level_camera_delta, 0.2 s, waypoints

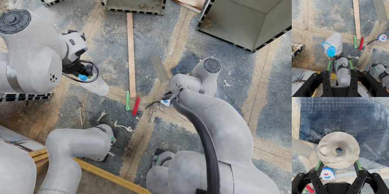R 248 908 212, -1 100 0, 83 1 -55, 83. L -269 616 192, -1 100 -2, 99 0 -13, 44. Camera 999, -1 99 15, 100 1 0

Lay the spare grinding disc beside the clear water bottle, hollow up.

R479500526500500500477 L487497506500501500501
